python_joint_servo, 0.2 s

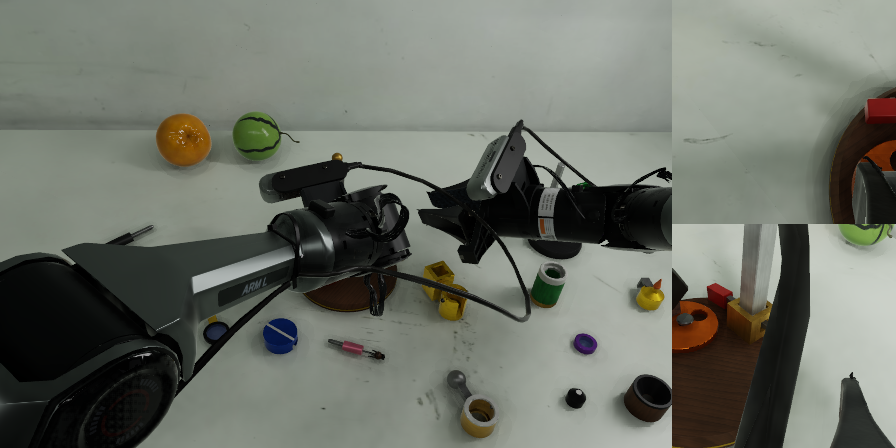R joints 3 135 -90 -85 -49 44, 543 -104 77, 51 78 -38, 86 -48 18, 25. L joints -41 134 -105 46 53 -86, 486 45 46, 60 23 -77, 34 -94 -1, 12. Camera 18 28 527, 74 -2 -67, -1 -100 1
right.servo_j([0.044, 2.363, -1.567, -1.487, -0.852, 0.763])
right.gripper.move(0.025)
left.servo_j([-0.707, 2.340, -1.839, 0.809, 0.929, -1.496])
left.gripper.move(0.012)

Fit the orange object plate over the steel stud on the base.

left.servo_j([-0.700, 2.349, -1.854, 0.803, 0.933, -1.486])
left.gripper.move(0.000)
